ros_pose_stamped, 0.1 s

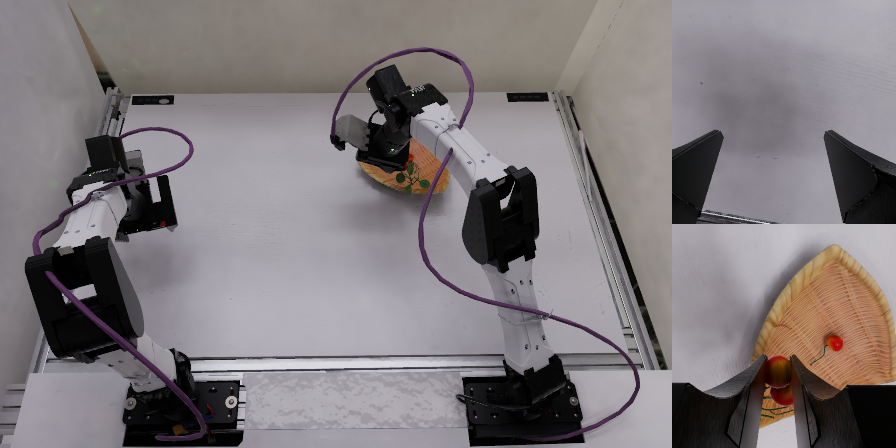R 469 -80 107, 24 28 -93, 97 -12 21, 20. L 321 407 92, 40 13 -91, 27 -96 -2, 87. Camera -183 24 963, 51 0 -86, 0 -100 -1
right_pose: {position: {x: 0.4688, y: -0.0801, z: 0.1068}, orientation: {x: -0.726, y: -0.662, z: -0.185, w: 0.025}}
right_gripper: {position: 0.0195}
left_pose: {position: {x: 0.3211, y: 0.4065, z: 0.0922}, orientation: {x: -0.968, y: -0.129, z: -0.212, w: 0.037}}
left_gripper: {position: 0.0872}

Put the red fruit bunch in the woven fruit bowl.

right_pose: {position: {x: 0.4974, y: -0.0931, z: 0.1202}, orientation: {x: -0.725, y: -0.649, z: -0.230, w: 0.010}}
right_gripper: {position: 0.0083}
left_pose: {position: {x: 0.3212, y: 0.4066, z: 0.0924}, orientation: {x: -0.968, y: -0.129, z: -0.212, w: 0.037}}
